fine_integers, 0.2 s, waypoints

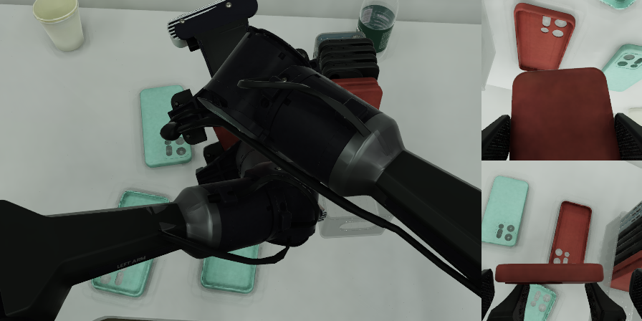R 365 -2 236, 57 8 -82, 37 -91 17, 99. L 367 -13 139, 70 19 -69, -38 91 -14, 73. Camera 20 -28 691, 50 4 -86, 8 -100 0
36493,-200,23614,28849,6413,9249,9903,36725,-1338,13863,-5284,22651,306,7259

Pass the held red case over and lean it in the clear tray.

36405,236,23330,28555,6499,9057,9980,36703,-1333,13835,-5284,22651,306,6242
